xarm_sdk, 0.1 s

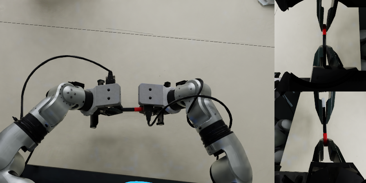R 310 27 54, -11 68 -72, 99 15 -1, 10. L 299 88 56, 11 -68 -72, -98 -19 2, 9. Camera 69 6 939, 31 5 -95, 15 -99 0
right.set_servo_cartesian([309.6, 27.0, 54.1, -178.8, -43.6, 97.6])
right.set_gripper_position(103)
left.set_servo_cartesian([299.3, 88.1, 56.0, 178.2, -43.7, -77.9])
left.set_gripper_position(95)

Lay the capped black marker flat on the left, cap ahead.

right.set_servo_cartesian([308.5, 23.4, 55.4, -179.0, -44.6, 98.8])
right.set_gripper_position(308)
left.set_servo_cartesian([298.2, 85.3, 58.0, 178.5, -44.4, -78.9])
left.set_gripper_position(0)
